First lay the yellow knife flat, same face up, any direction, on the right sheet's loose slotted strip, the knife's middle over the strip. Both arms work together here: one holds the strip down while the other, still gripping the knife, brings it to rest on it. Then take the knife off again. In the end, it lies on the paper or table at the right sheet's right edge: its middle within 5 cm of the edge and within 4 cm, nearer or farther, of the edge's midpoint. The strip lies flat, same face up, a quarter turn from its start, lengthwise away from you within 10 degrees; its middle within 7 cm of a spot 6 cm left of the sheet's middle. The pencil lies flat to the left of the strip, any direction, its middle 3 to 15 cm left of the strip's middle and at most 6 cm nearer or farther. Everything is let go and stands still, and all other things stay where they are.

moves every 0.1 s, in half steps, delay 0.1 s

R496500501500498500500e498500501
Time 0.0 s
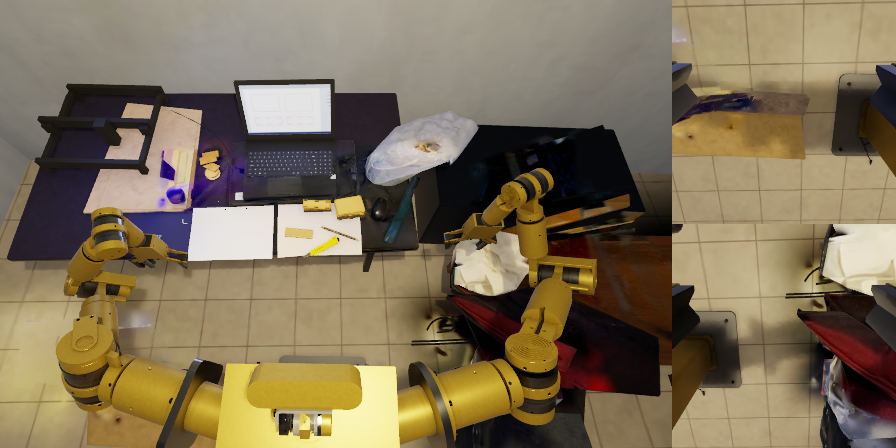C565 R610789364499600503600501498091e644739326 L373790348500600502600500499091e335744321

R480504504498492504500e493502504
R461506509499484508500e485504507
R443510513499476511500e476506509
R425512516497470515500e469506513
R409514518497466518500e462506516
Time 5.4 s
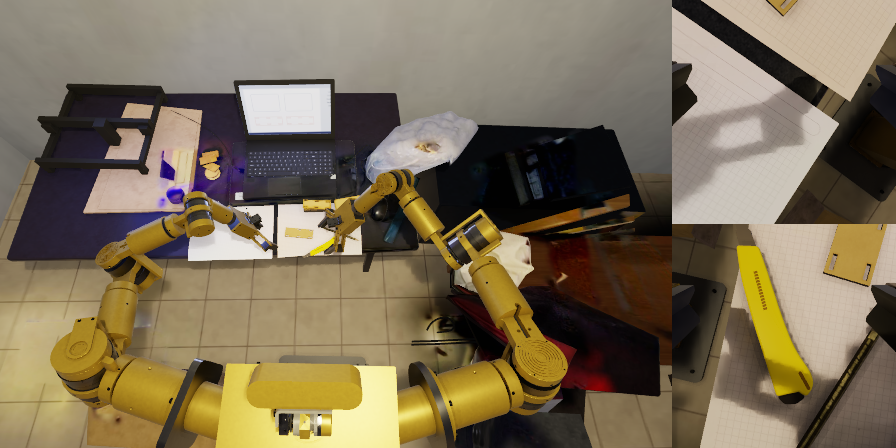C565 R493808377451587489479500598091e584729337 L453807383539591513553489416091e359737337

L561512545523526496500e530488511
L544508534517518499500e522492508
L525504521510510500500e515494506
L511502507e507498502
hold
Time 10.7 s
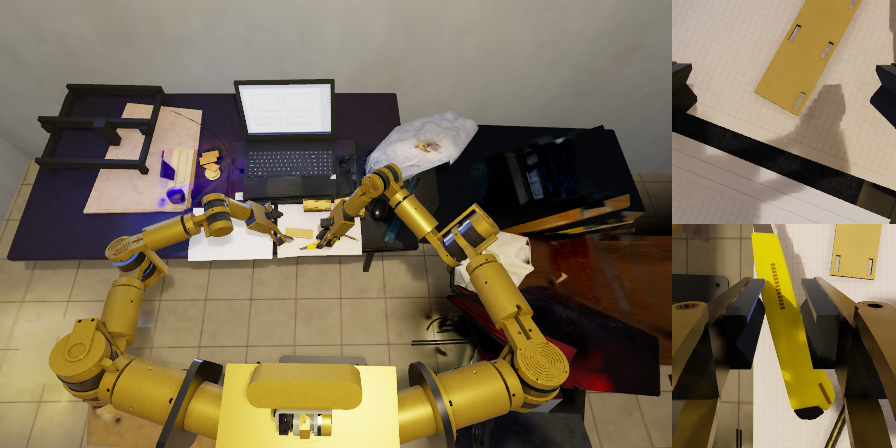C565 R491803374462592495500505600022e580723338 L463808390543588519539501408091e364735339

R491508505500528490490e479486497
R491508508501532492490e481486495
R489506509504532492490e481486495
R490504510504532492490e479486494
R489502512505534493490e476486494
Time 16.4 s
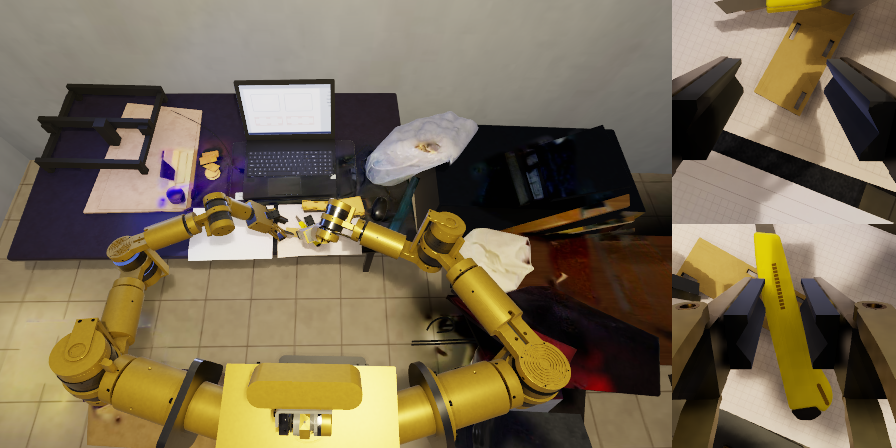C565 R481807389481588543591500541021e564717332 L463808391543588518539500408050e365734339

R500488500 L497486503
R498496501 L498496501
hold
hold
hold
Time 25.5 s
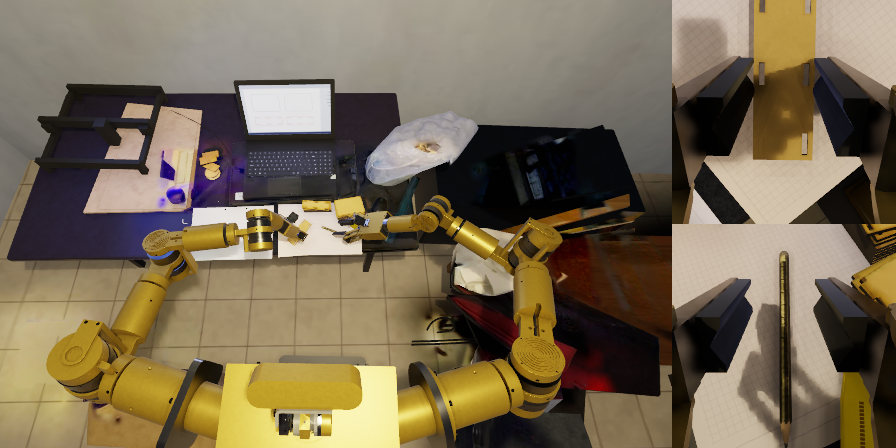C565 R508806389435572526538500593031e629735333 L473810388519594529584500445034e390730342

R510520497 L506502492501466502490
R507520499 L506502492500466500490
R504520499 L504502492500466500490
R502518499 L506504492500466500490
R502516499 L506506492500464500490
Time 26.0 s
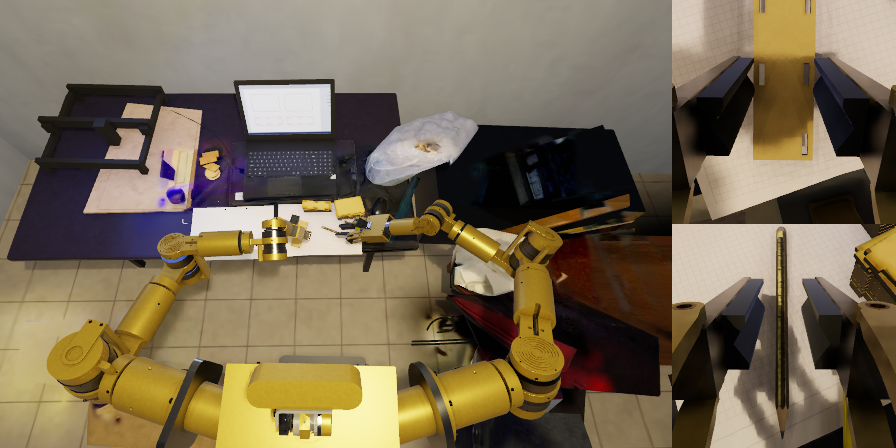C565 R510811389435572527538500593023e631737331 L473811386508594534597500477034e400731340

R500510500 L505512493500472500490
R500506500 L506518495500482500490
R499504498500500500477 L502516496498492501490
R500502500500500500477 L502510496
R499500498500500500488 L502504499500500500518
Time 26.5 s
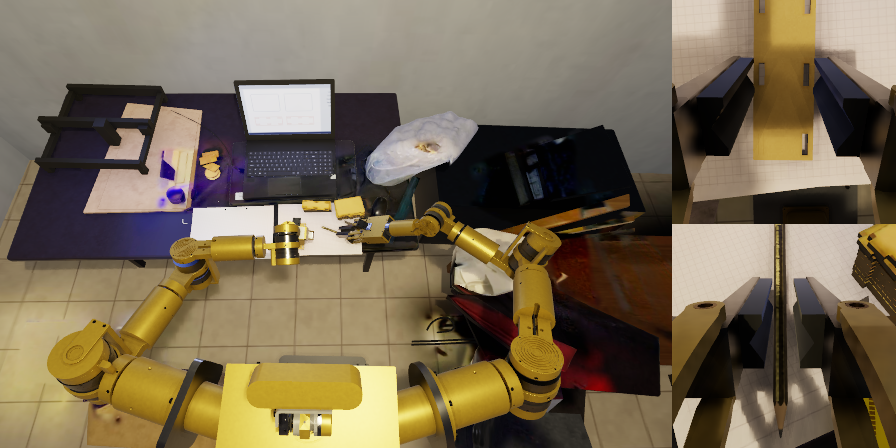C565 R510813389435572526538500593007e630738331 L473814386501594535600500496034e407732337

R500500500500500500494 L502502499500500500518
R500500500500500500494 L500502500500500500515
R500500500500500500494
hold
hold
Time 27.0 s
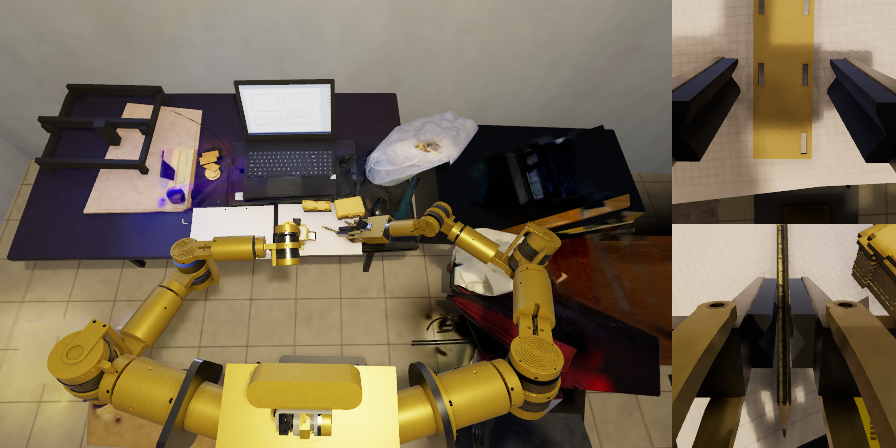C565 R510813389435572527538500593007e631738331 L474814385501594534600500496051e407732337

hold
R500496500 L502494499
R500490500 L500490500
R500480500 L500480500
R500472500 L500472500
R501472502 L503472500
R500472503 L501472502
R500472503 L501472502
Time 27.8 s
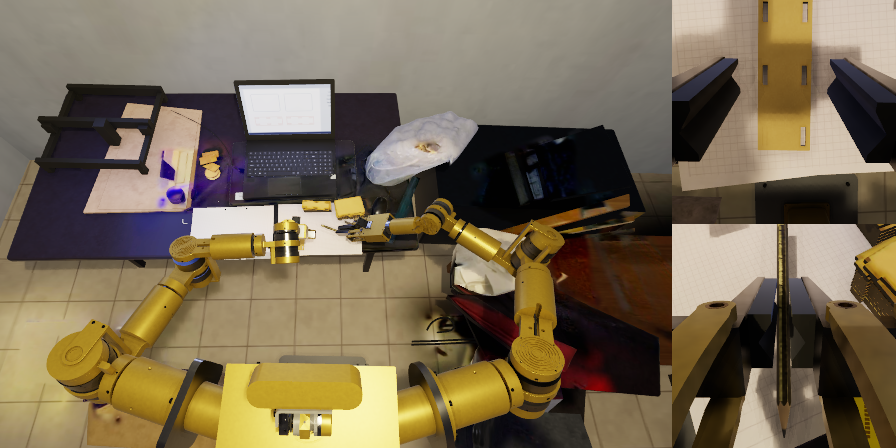C565 R509807388435572526538500593007e631735332 L473809385501594534600501496051e407730338

R500472503 L501474502
R501484502 L503484500
R501494502 L503494500
hold
hold
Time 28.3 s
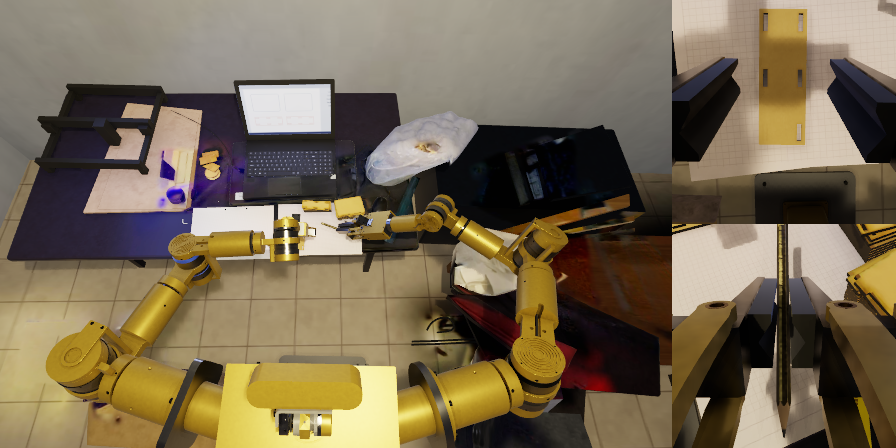C565 R509804388435572526538500593007e632733332 L474805385501594534600500496051e406727339

hold
L471496506497492500500e484498506
L400482518486470499500e443496519
L327464526477448498500e401490528
L299450521475440495500e375486528
L316448510479448494500e380486519
L376460504488466495500e415490508
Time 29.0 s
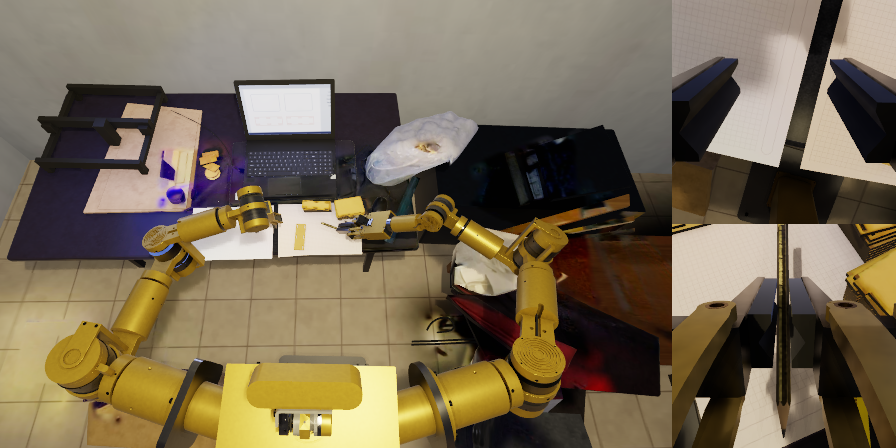C565 R510804388435572526538500593007e632733332 L435796387494599515594501535051e389726343

L449482504495486497500e463496502
L490496503
hold
hold
hold
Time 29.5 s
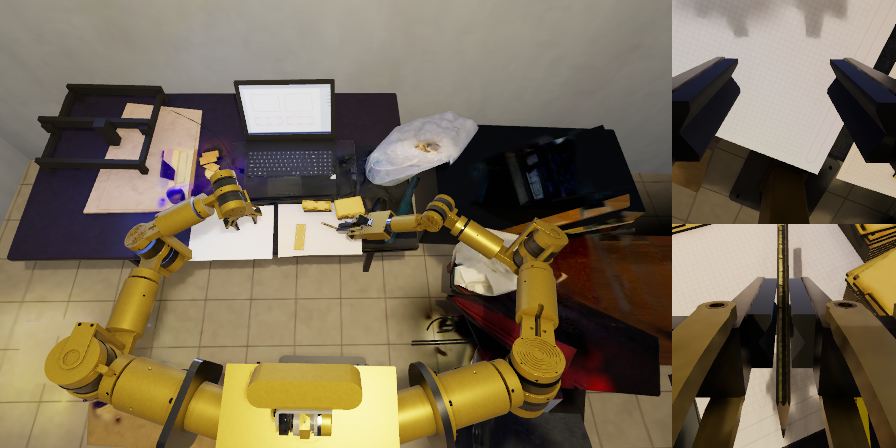C565 R510804388435572526538500593007e630734333 L428794388494599513591500541051e380725344

R491502505e488502505
R469508516500504497494e462508511
R435512525500510497494e427516516
R398512527500512500494e398520517
R373512522501514502494e372520512
R357510512501516502494e355518503
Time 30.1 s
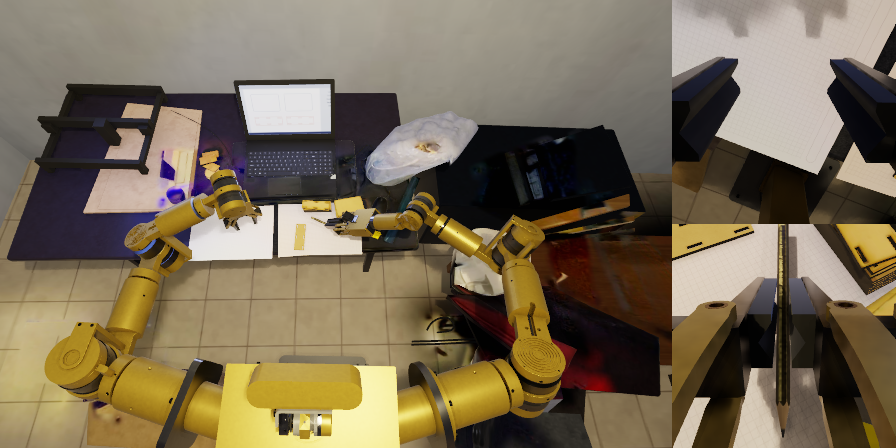C565 R493808396440573534548499588007e611736335 L428794388494599513591500541051e380725344

R346506495500518500494e342512491
R343502477498518501494e340506477
R348494457500514503494e350500463
R366492448500512503494e368494456
R386490444500510503494e389488457
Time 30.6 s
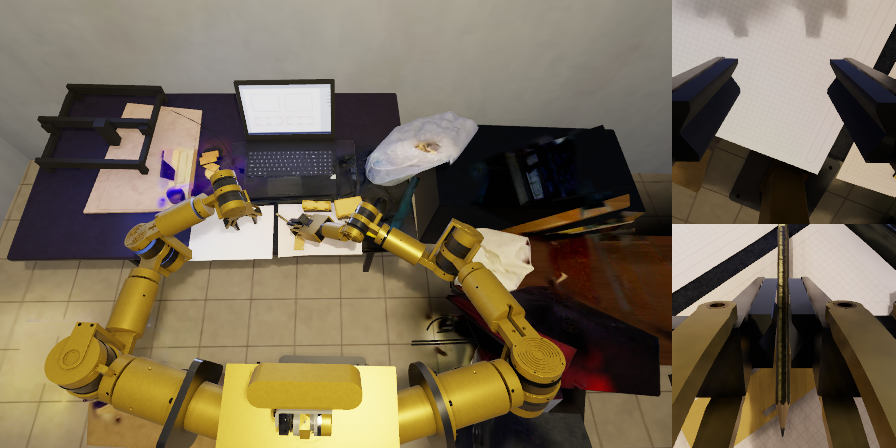C565 R459808394447572544563499578006e577738331 L428794388494599513591500541051e380725344

R415490451500508503494e417488462
R448490465e450492474
R478496482e480498488
R493500495
hold
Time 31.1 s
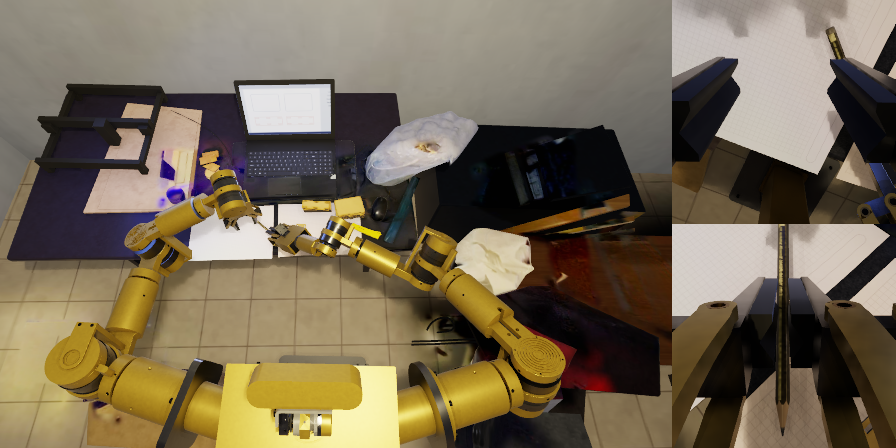C565 R447807387448572546566500575006e563736325 L428794388494599513591500541051e380725344

hold
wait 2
R499508498
R500514500
R502518499
R502520499
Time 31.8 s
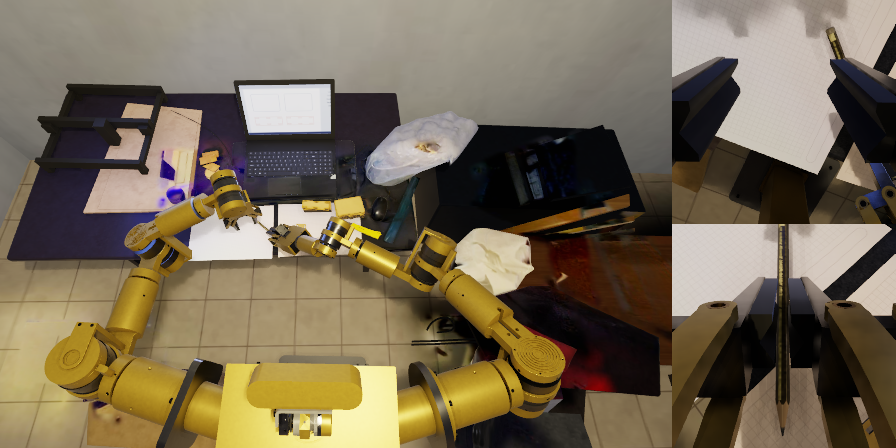C565 R447809387448572546566500575006e562737324 L428794388494599513591500541051e380725344

R499516498
R500514500
R502510499
R502508499
R500504500500500500519
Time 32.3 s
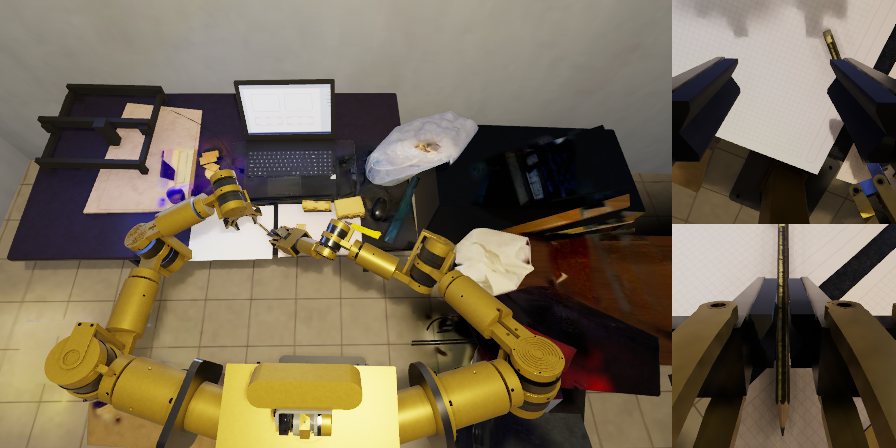C565 R447812387448572546566500575006e562738323 L428794388494599513591500541051e380725344

R500502500500500500519
R500500500500500500515
hold
hold
hold
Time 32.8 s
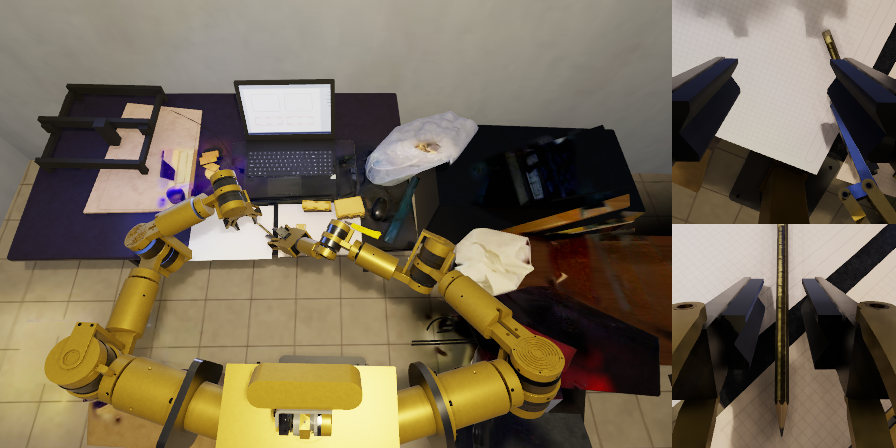C565 R447813387448572546566500575023e562738323 L428794388494599513591500541051e380725344

hold
R500496500
R500492500
R500484500
R501478502
R504474499500500500527
R509474495500500500527
R512474493500500500518
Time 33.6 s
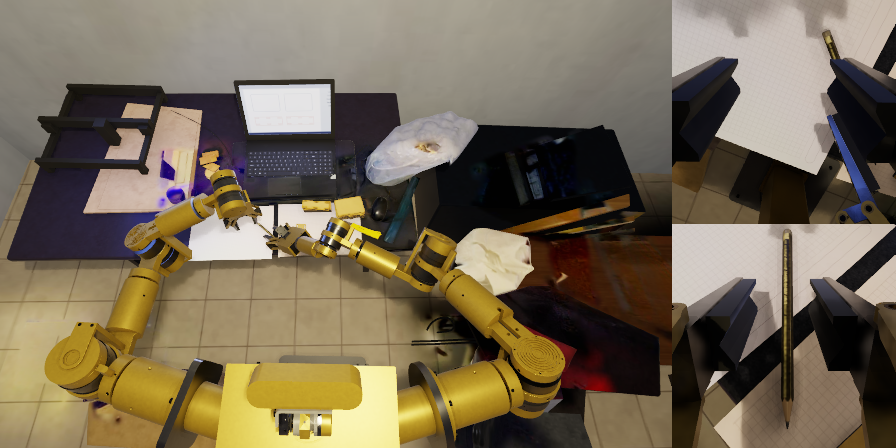C565 R447808386447572545566500575039e563737324 L428794388494599513591500541051e380725344

R512474493
R506484498
R509484498
R512480493
R512474493
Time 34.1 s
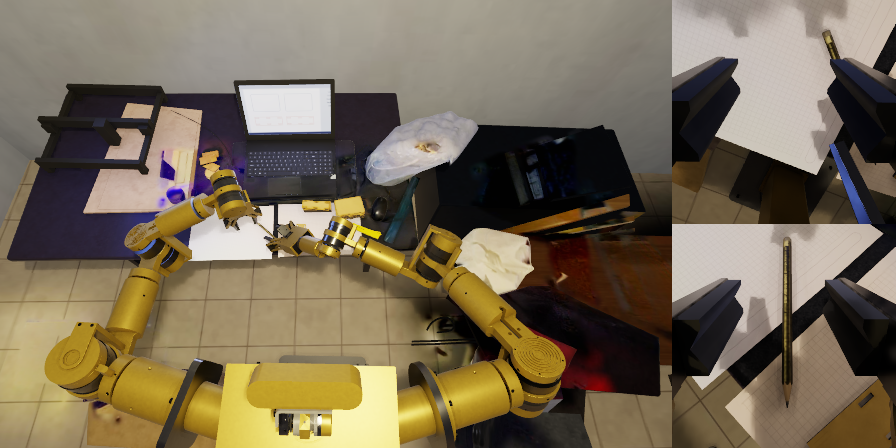C565 R450802383447572545566500575049e567736327 L428794388494599513591500541051e380725344

R512474493
R506484498
R506486498
R509484495
R506488498
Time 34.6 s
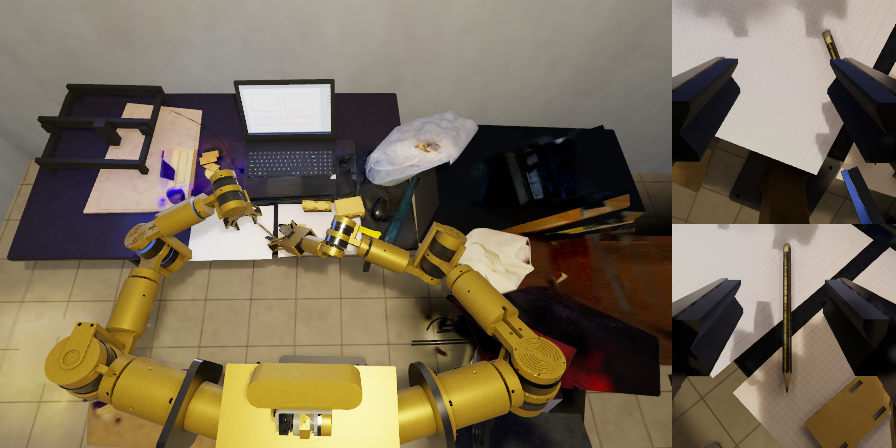C565 R452798382447572545566500575049e569735329 L428794388494599513591500541051e380725344

R503496500
hold
hold
hold
hold
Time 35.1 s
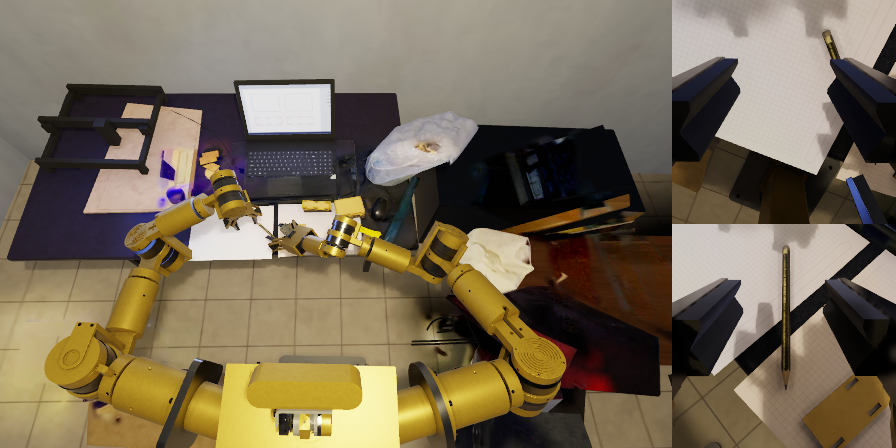C565 R452797382447572545566500575049e570735329 L428794388494599513591500541051e380725344

hold
hold
hold
hold
hold
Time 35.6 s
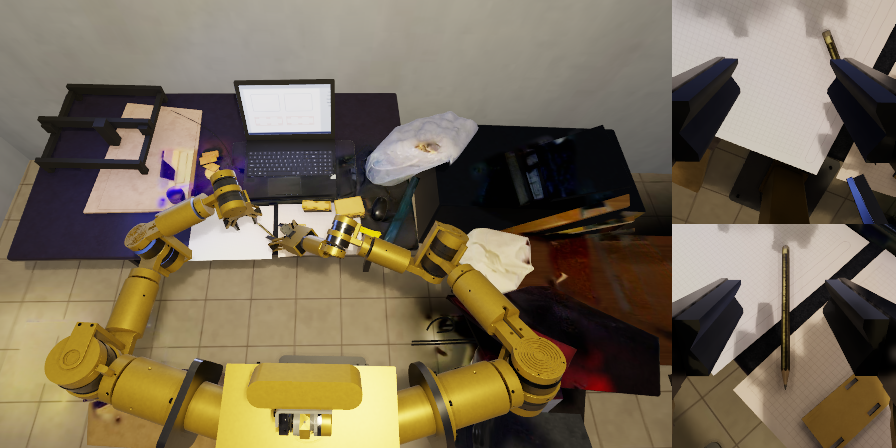C565 R452797382447572545566500575049e570735329 L428794388494599513591500541051e380725344

hold
hold
hold
hold
hold
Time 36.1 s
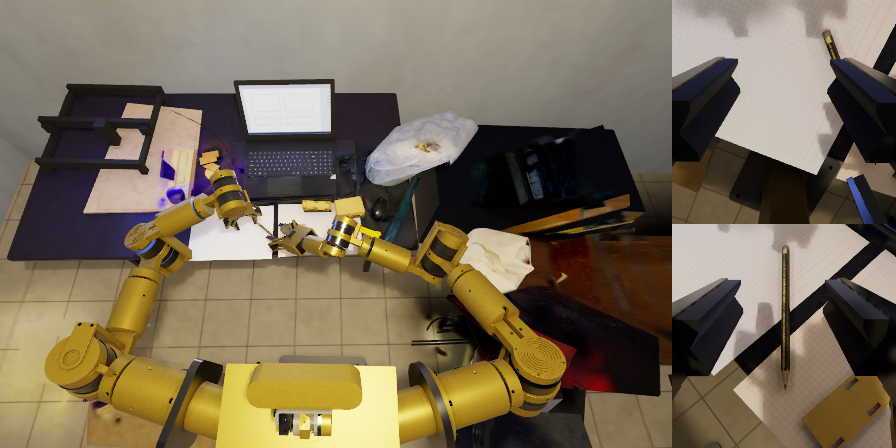C565 R452797382447572545566500575049e570735329 L428794388494599513591500541051e380725344

done
